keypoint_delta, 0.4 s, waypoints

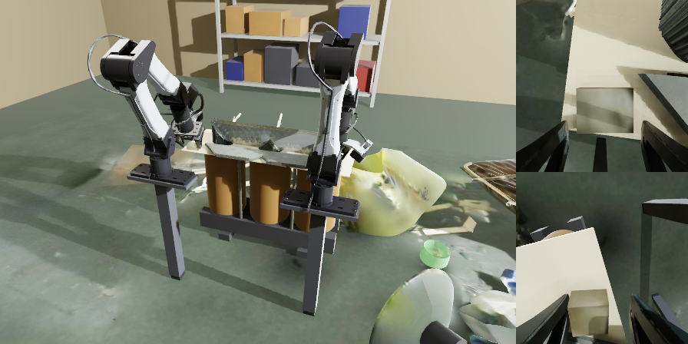R 248 547 1018, -5 100 -5, -55 -7 -83, 52. L -246 542 1182, 7 91 41, 98 1 -19, 63. Camera 986, 0 49 87, 100 0 0

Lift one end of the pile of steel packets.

R565497464434476569428484554 L554441497507508469518493522
